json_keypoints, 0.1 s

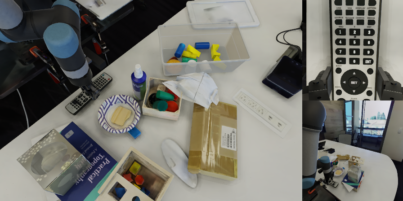R 304 -74 27, -3 0 -100, 100 5 -3, 46. Camera 716 -191 670, -30 34 -89, 74 67 1
{"arm": {"points": [308.1, -74.1, 146.5, 271.2, -76.1, 27.7, 336.9, -72.5, 25.5]}}

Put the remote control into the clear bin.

{"arm": {"points": [307.7, -73.3, 170.2, 290.7, -74.1, 50.7, 316.3, -72.7, 49.8]}}
